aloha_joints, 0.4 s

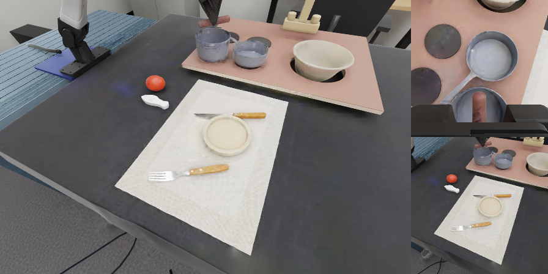R joints 21 125 123 -58 0 0, 469 177 158, 47 17 -87, 36 -93 0, 17. Camera 702 -397 373, -25 54 -81, 91 41 -2
[0.361, 2.182, 2.142, -1.011, 0.001, -0.005, 0.23]

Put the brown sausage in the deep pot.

[0.357, 2.217, 2.135, -1.014, 0.000, -0.009, 0.00]
